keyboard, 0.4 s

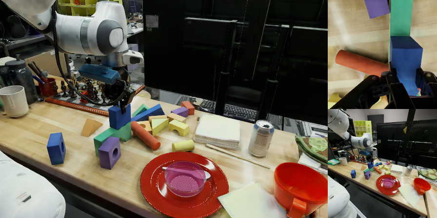R -147 384 697, 2 100 0, -84 2 54, 29. Camera 522, 1 48 88, 100 -2 0

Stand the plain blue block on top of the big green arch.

> f1 z31
